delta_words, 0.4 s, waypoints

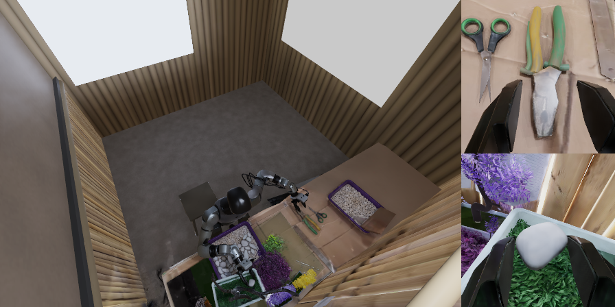R 104 1277 126, 53 22 -82, -80 -19 -57, 40. L 475 1360 554, 48 59 -65, -80 -2 -60, 46. Camera 1433, 0 80 60, 100 0 0

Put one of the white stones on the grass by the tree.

R right 8 down 11 near 21 tipaway 14 cw 10 tipleft 8 close 11 L up 1 tipaway 0 close 1
